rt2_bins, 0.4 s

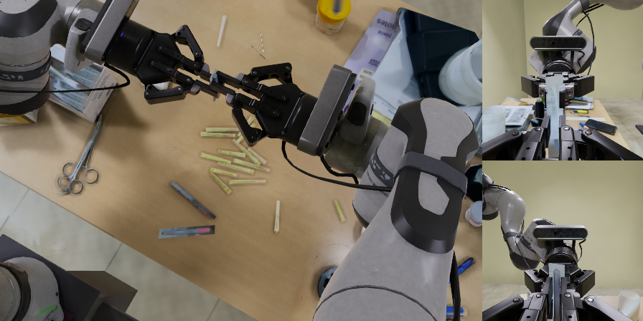R 460 114 349, -5 100 0, 100 5 -1, 12. L 458 130 319, 5 -100 -1, -100 -5 0, 13. Camera 240 -39 1095, 18 10 -98, 48 -87 0

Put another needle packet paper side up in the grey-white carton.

0 129 128 128 129 128 127 168 127 127 128 128 127 128 254
